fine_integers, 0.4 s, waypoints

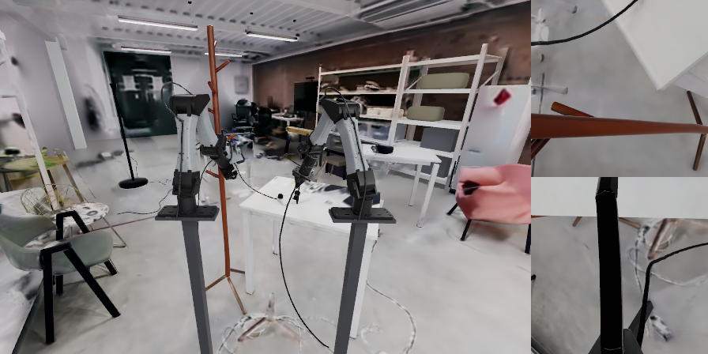R 384 -123 955, 26 32 -91, -38 -83 -40, 5. L 419 226 1029, 75 -20 -63, -64 -47 -60, 96. Camera -741 4 1407, 94 3 -34, 3 -100 0
38389,-12346,95506,-26848,6176,-2571,532,41871,22574,102890,-21912,14363,-11832,9631

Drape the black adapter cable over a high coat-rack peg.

42190,-10934,99608,-25399,5411,-1152,0,39041,19966,96987,-23744,13023,-11990,9762
